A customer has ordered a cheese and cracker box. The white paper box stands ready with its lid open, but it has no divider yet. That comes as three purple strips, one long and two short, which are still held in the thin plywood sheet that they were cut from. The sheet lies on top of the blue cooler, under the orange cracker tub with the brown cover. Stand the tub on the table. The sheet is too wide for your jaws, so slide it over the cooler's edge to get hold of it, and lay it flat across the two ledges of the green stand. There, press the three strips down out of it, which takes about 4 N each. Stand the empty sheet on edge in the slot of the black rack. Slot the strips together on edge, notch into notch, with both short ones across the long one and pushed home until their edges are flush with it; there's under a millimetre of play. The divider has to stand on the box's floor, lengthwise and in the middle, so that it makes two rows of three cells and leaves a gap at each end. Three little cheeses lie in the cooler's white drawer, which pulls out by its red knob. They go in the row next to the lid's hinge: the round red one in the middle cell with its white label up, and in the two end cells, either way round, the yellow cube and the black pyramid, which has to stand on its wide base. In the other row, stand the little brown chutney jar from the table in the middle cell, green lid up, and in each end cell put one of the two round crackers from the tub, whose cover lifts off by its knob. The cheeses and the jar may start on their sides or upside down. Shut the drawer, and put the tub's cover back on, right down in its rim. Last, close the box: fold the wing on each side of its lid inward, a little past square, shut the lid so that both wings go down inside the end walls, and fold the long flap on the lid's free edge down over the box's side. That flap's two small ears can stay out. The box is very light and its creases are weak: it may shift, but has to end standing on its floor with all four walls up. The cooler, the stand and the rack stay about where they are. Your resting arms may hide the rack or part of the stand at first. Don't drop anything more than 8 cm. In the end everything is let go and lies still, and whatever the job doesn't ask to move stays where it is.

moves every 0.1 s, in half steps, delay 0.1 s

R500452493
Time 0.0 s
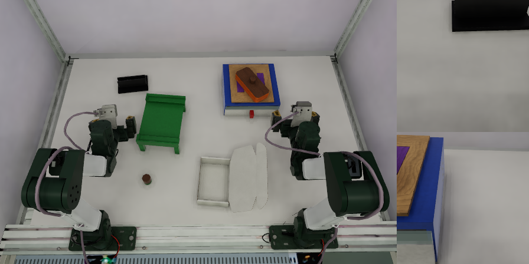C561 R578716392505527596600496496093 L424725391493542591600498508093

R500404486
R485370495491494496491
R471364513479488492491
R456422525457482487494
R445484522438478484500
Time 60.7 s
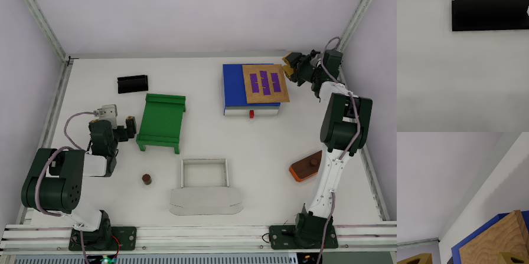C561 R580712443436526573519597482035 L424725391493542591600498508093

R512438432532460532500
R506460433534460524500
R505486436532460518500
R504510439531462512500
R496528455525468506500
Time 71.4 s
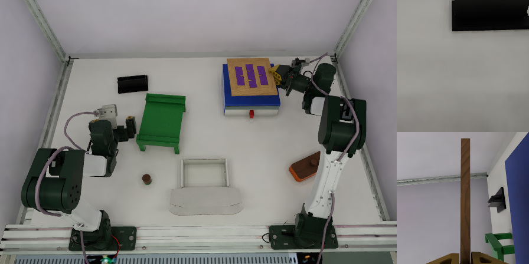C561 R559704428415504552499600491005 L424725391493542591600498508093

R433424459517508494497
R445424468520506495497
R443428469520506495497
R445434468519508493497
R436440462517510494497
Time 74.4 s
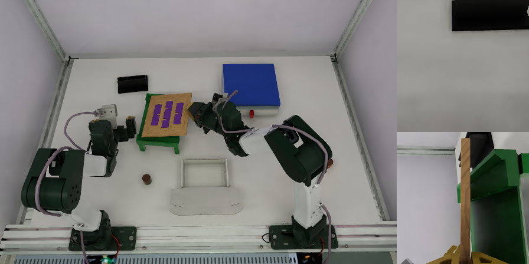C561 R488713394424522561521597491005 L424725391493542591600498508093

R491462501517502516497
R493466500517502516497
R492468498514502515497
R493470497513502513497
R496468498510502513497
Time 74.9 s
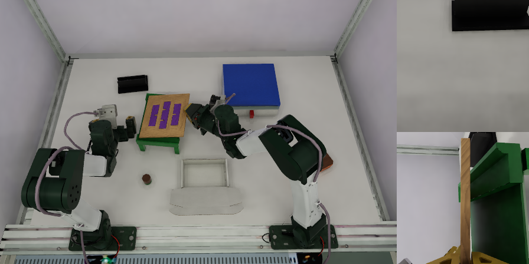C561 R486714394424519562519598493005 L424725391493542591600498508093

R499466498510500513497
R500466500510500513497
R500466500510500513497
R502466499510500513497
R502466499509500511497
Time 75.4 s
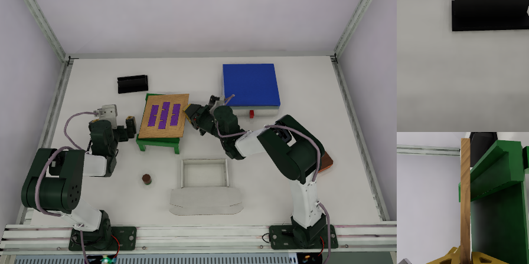C561 R485715394424519563519598494005 L424725391493542591600498508093

R502464499509500511497
R502464499509500511497
R502464499509500511497
R502464499509500511497
R502466499509500511497
R502466499509500511497
R500466500509500511497
R498466501509500511497
R498464501509500511497
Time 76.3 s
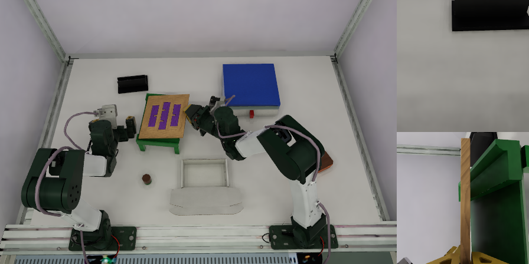C561 R486715394424518563519598494005 L424725391493542591600498508093

R498464501509500511497
R498466501509500511497
R498464501509500511497
R498464501509500511497
R499466503509500511497
R498464501509500511497
R498464501509500511497
R498464501509500511497
R499464503509500511497
R498464501509500511497
R497466502508500509497
R498468501506500510497
R499470503506500510497
R499470503505500508497
R498470501505500508497
R498470501505500508497
R498470501505500508497
R499470503505500508497
R499470503507500507497
R498472501507500507497
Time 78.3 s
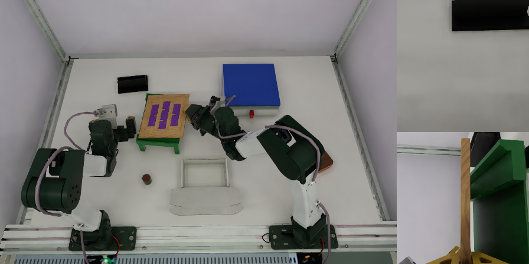C561 R486714394424517563518598495005 L424725391493542591600498508093

R498470501507500507497
R498472501507500507497
R499472503507500507497
R499472503507500507497
R498474501506500506497
R498474501504500507497
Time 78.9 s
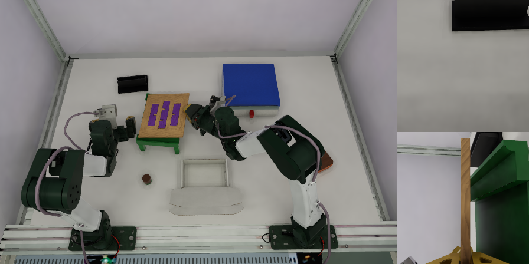C561 R486713394424516563517598496005 L424725391493542591600498508093

R499476503504500507497
R498476501504500507497
R498474501506500506497
R498476501506500506497
R498476501506500506497
R498476501506500506497
R498476501506500506497
R498476501506500506497
R498476501504500507497
R499480503503500505497
R501484502
R500486500
R500484500
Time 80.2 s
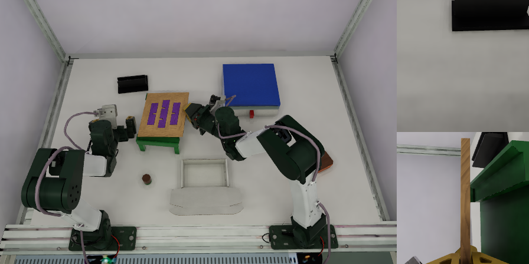C561 R486712394424514563515599497005 L424725391493542591600498508093

R501486502
R500486500
R500486500
R501486502
R501486502
R500486500
R500486500
R500486500
R500486500
R501486502
R500486500
R500486500
R501486502
R500488500
R500486500
R500486500
R500488500
R500488500
R500486500
R500486500
R500488500
R500488500
R500488500
R500488500
R500488500
R500488500
R500488500
R500488500
R500490500
R500492500
R500492500
R500492500
R503504501
R503514501
R503518501
R503528501
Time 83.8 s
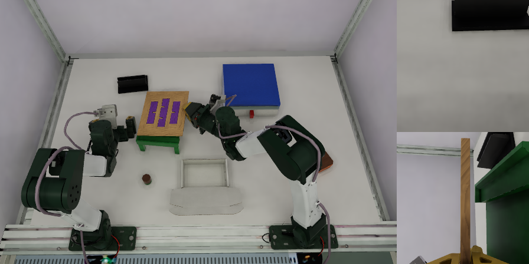C561 R486710394423511563513599499005 L424725391493542591600498508093

R503538501
R503548501
R503558501495500496497
R503564501494500494497
R503566501491500494497
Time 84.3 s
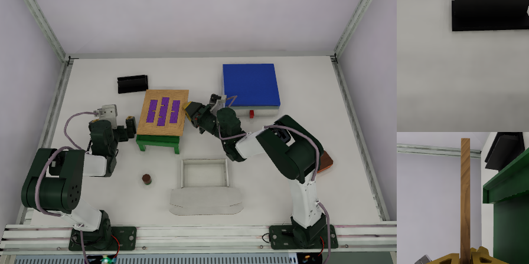C561 R486711394423508564512599501005 L424725391493542591600498508093

R503556501493500493497
R503548501494500494497
R503546501494500494497
R503546501492500495497
R503548501491500494497
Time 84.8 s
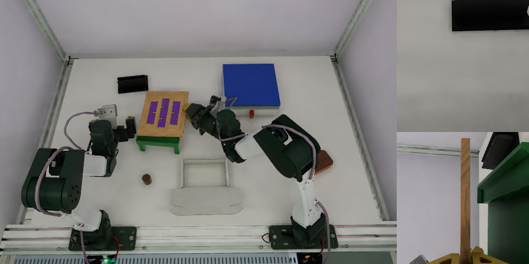C561 R486712394423508564511599501005 L424725391493542591600498508093

R503550501491500494497
R503550501491500494497
R503550501491500494497
R503550501491500494497
R503550501491500494497
R503544501493500493497
R503526501495500496497
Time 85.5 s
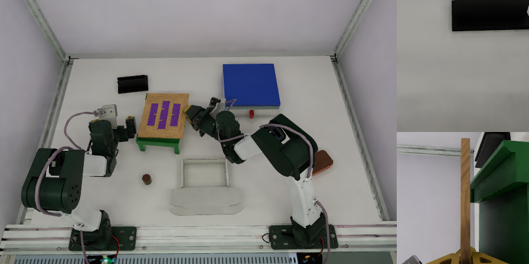C561 R486717394423511563513599498005 L424725391493542591600498508093

R503508501
R503508501
R503508501
R503508501
R503508501
R503508501
R502508499
R500508500
R499508498
R500508500
R500506500
R500506500
R500506500
R500506500
R500508500
R500506500
R500506500
R500506500
R500506500
R500506500
R500506500
R500506500
R500506500
R500506500
R500506500
R500506500
R500506500
R500506500
R500506500501500497540
R500506500501500497540
R500502500499500498540
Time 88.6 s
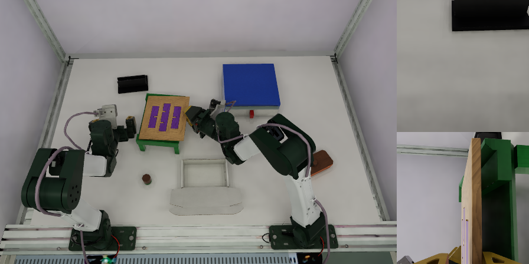C561 R486719394424513563514599498043 L424725391493542591600498508093

R500490500501500502515
R500488500499500503509
R500488500
R500488500
R500488500
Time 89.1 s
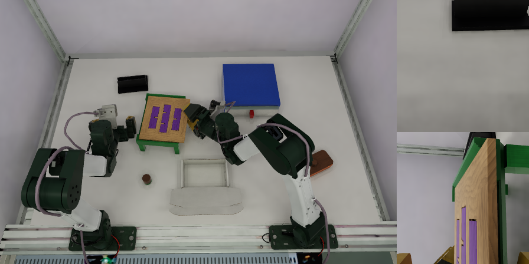C561 R486719394424513563515599498058 L424725391493542591600498508093

R500488500
R500488500
R500488500
R500488500
R500486500
R500486500
R500486500
R500486500
R500486500
R500486500
R500486500
R500486500
R500486500
R500488500
R511488491
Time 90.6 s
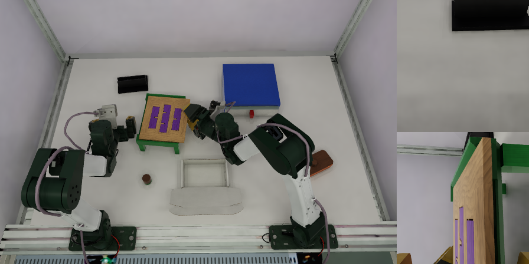C561 R486720393424514563515599497058 L424725391493542591600498508093

R522488482
R533486473
R535478473505500504500
R529440482509500506500
R524408490511498507500
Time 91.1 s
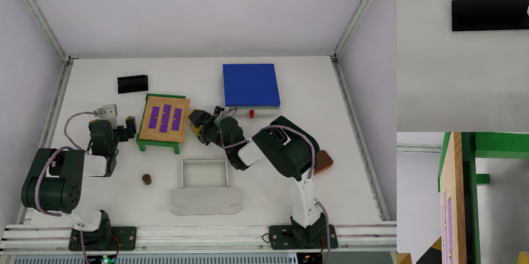C561 R491722388424518563518598493058 L424725391493542591600498508093

R519384493510498505500
R514414496507498503500
R527444486504490483473
R540470480502482466473
R545480477502480458485 L500470496
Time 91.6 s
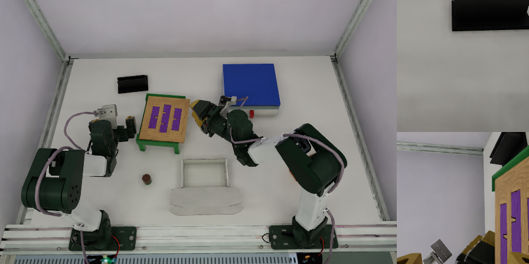C561 R495702387423513562517599500032 L424725391493542591600498508093

R539484476506478461500 L500440488
R526502474504476460500 L500412486
R516516481501480467500 L501422490
R520502483505478466500 L510434489491510508460
R525486484511476465500 L519452481479518515460
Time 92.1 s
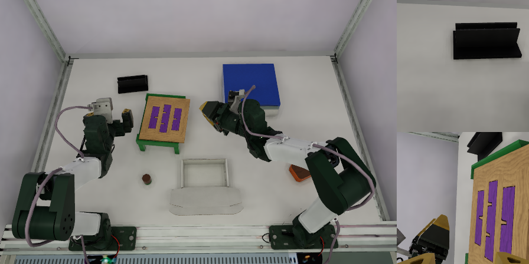C561 R502701382422529555536593503032 L424710390494537593600498508075

R523476488514478470500 L521460480478520518460
R528474485517476466500 L531460481479528523477
R531482478514472461500 L542478481475536527486
R541484475514470454500 L551490480470544531500
R544482473514468451500 L554486481473548533500
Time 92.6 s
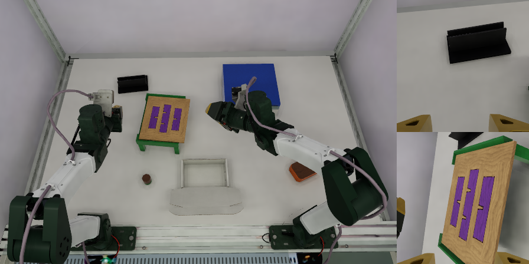C561 R508698380423542548554583514032 L428702389500547588599511494032

R545484467513466449500 L554486481473550533500
R546490464512466450500 L556488480476552534500
R548494463509466450500 L556492480476552534500
R550494462509466450500 L556500480474552535500
R552492463511466449500 L554508481472550534500
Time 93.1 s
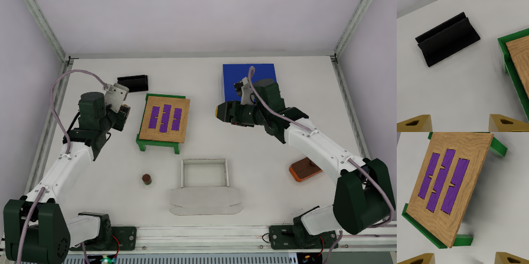C561 R516695376431560539572563530032 L437697387513557581590528466032

R556490465511466449500 L553510479470550535500
R562490467512468448500 L552508477472550534500
R563490468511470446500 L551506476472550534500
R564492467513472445500 L548508475472550534500
R564492467513472445500 L547508473471550532500
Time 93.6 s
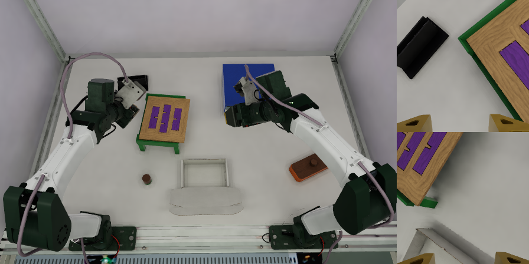C561 R524692371443576533579539548032 L446695387520571568570539439032

R565490469513472445500 L546510472469550533500
R565488469511472446500 L545508470469550533500
R563486468511470446500 L547508469469550533500
R564486467510470444500 L543510466470548535500
R550488474507478458500 L539510464468548536500
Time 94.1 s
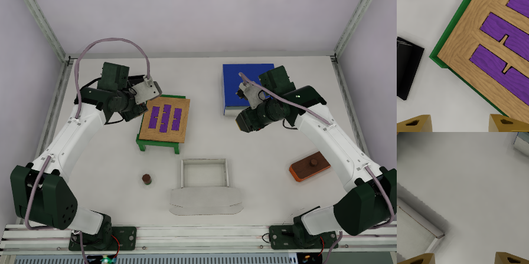C561 R534691367463587531578511561032 L455693387523582553541541419032

R532490480504484472500 L533512466469546538500
R517492485501490483500 L526512465469542538500
R510490489503492489500 L518514465472538534500
R505488492503494493500 L510514463472532531500
R504488495501494494500 L498516466478522525500
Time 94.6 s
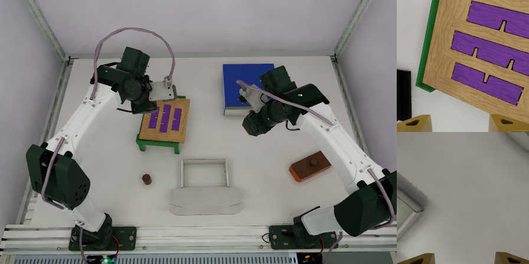C561 R538691365470590531576503565032 L464692386519590538513536408032

R503488493502496496500 L499514468479520523500
R503488493502496496500 L500512469480518522500
R502488496502496496500 L506510475480520522500
R502488496502496496500 L508510474480522522500
R502488496502496496500 L505512474480518522500
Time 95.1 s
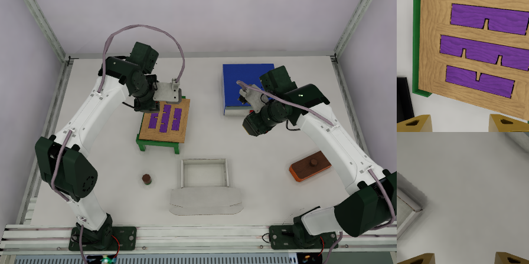C561 R538691365470590531575503566032 L466691385515594532500532405032

R502488496502496496500 L498514473483514518500
R502488496502496496500 L490516473485508514500
R501490494 L487514475486506511500
R501492494 L489514479487504510500
R502496496 L489512479487504510500
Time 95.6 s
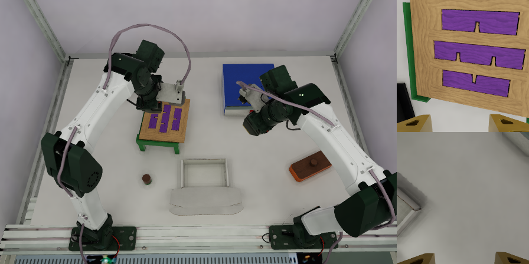C561 R538689364471590531574501567032 L467691384514595529494530405032

L490512480489502509500
L490512480489502509500
L491512482488502507500
L491512482488502507500
L493512481488502507500
L491512482488502507500
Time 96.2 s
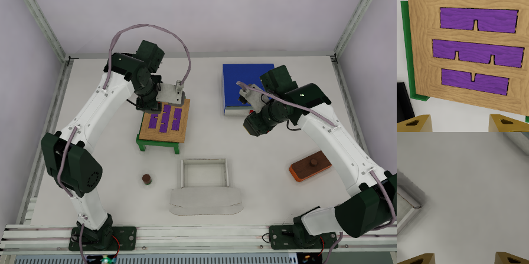C561 R538689364471590531574501567032 L467691384513595528494529405032

L491512482489502509500
L491512482489502509500
L491512482489502509500
L491512482488502507500
L493512481488502507500
L494510483490502506500
L493508485492502505500
L496508486492502505500
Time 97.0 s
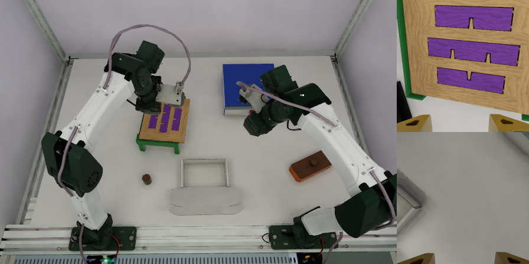C561 R538689364471591531574501567032 L467692383512596527493528404032

L494508487492502505500
L494508487492502505500
L495508489492502505500
L495508489492502505500
L495508489492502505500
L494508487492502505500
L494508487493502504500
L495506489494502506500
L494508487493502507500
L493508485492502505500
L495508484492502505500
L494508487492502505500
L511530495484502508500
L528554504475502513500
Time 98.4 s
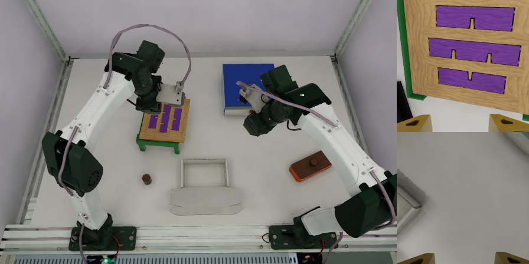C561 R538689364471591531574501567032 L467692383512596526493527404032

L540572508467502516500
L544582506466502517500
L535576499469498515500
L529564494472496512500
L516544488477496509500
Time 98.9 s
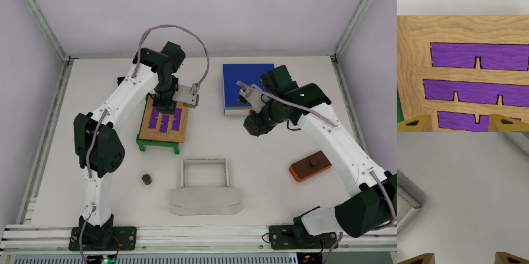C561 R538689364471591531574501567032 L477706390506599514488514402032

L507542484477496509500
L499540479476496510500
L499542479477496512500
L500542477476496510500
L496538474480496510500
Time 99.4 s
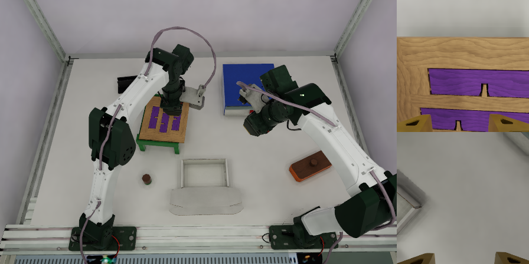C561 R538689364471591531574501567032 L480712392503600508488508401032

L493532474484496508500
L493528474485496507500
L491534475487496506500
L492538476487498506500
L494534478489498505500
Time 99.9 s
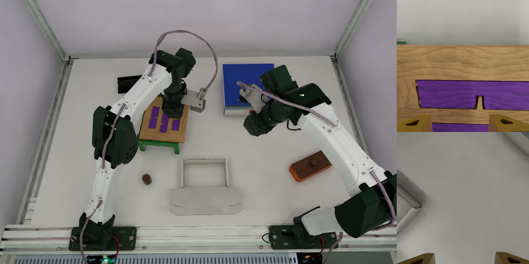C561 R538689364471591531574501567032 L479717390501600504489504401032

L497520483492498503500
L497514483492498503500
L497510483492498503500
L496510482492498503500
L496510482490498504500
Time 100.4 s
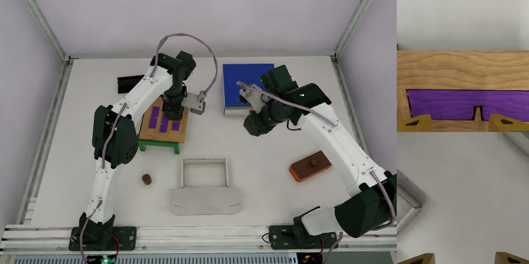C561 R538689364471591531574501567032 L480718391501600504489504401032

L495510480490498504500
L495510480490498504500
L495510480490498504500
L495510480490498504500
L495510480490498504500
L495510480490498504500
L495510480490498504500
L496508482492498503500
L495506484492498503500
L496502486494498501500
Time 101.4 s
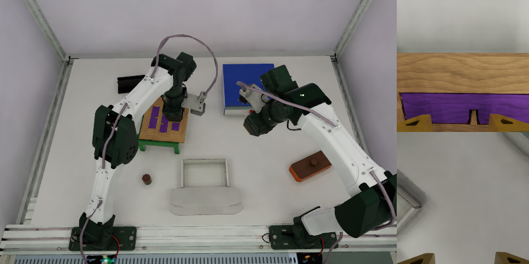C561 R538689364471590531574501567032 L479719390500600503490503401032

L496500490
L496500490
L496500490
L496500490
L496500490
L496500490
L497498492
L499498494
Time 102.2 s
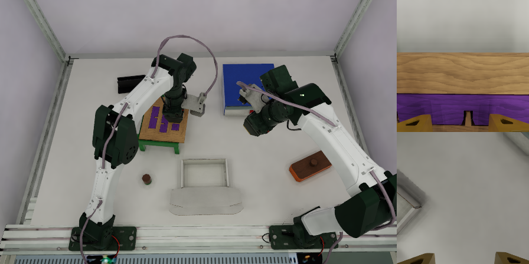C561 R538689364471590531574501567032 L479719389499600502490501400032

L499498494
L500498496
L500498496
L500498496
L500498496
L500498496
L500498496
L501498497
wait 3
L502504499
L502510499
L502516499
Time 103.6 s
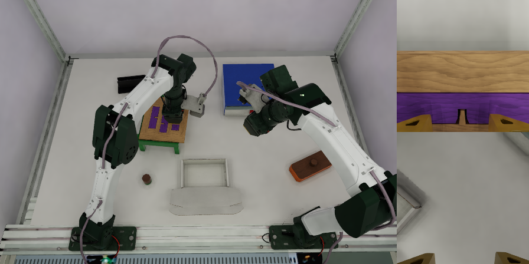C561 R538689364471590531574501567032 L479720388499600500490500400032

L504518502
L505516508505500497500
L508514514507500496500
L508512514507500496500
L508510514508500495500
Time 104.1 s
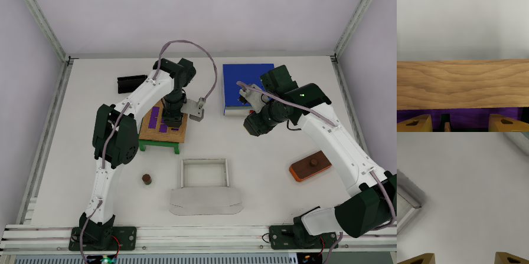C561 R538689364471590531574501567032 L478724386498600497490497401032

L508512514507500496500
L506510513507500496500
L506510513507500496500
L506510513507500496500
L506510513505500497500
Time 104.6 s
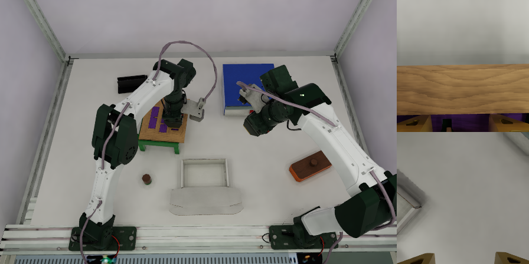C561 R538689364471590531574501567032 L478724387498600498490498400032

L506510513505500497500
L506510513505500497500
L506510513505500497500
L506510513505500497500
L506510513505500497500
L505510511
L504510510
L504492510
L504474507
L505456508
L505440511
L485452507502500499537
L467478499498500501537
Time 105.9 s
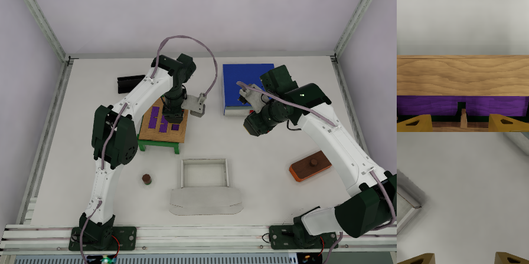C561 R538689364471590531574501567032 L480717389501600503490503401048

L455498495495502503520
L451498497
L458484505
L474474507506504499500
L482472509510504496500
